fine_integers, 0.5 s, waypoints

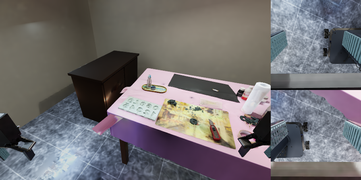R 379 -443 178, 2 1 -100, -4 -100 -1, 84. L 367 432 181, 0 1 -100, -1 -100 -1, 84. Base. Head 0 32. Camera 102 -1 649, 84 1 -54, 0 -100 -1
37903,-44251,17831,-31347,695,-382,8440,36721,43188,18099,-31331,109,37,8440,0,0,0,0,5559

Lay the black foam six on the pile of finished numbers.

37887,-44252,17810,-31347,683,-402,8440,36721,43190,18099,-31325,137,38,8440,2238,-932,506,0,5559
